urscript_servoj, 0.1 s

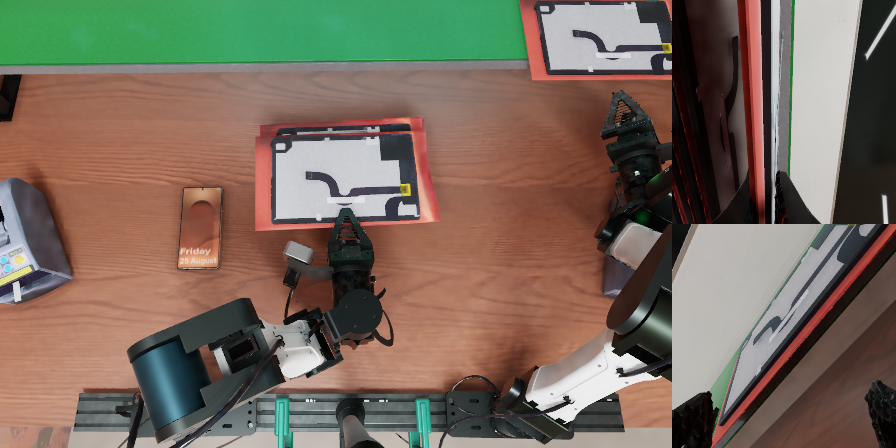R joints -32 110 48 59 -34 50, 466 -437 206, 100 2 -3, -1 -63 -78, 75. L joints -65 103 29 71 -67 -92, 292 9 176, 100 5 -2, 2 -1 100, 7. Camera 24 29 910, 33 0 -94, 1 -100 0
servoj([-0.5545, 1.9188, 0.8425, 1.0382, -0.5912, 0.8805]) # right
rq_move(56) # right
servoj([-1.1359, 1.7901, 0.5131, 1.2358, -1.1644, -1.6063]) # left
rq_move(237) # left

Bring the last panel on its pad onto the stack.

servoj([-0.5508, 1.9212, 0.8480, 1.0545, -0.5700, 0.8863]) # right
servoj([-1.1403, 1.7904, 0.5127, 1.2276, -1.1777, -1.6182]) # left
rq_move(255) # left
